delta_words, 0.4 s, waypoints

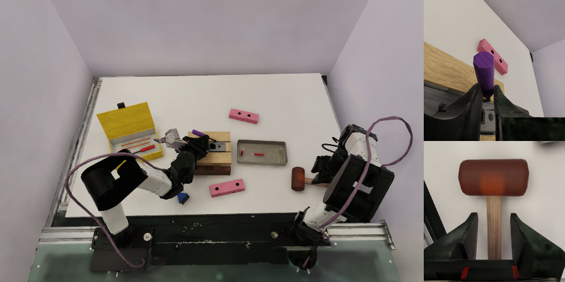R 382 877 380, -2 100 -9, 20 9 98, 45. L -35 816 509, 16 8 98, 62 -79 -4, 15. Camera 944, 0 85 52, 100 0 0

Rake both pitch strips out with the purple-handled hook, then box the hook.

R right 0 tipaway 0 open 1 L left 21 up 3 away 4 tipaway 1 ccw 3 tipleft 1 close 15
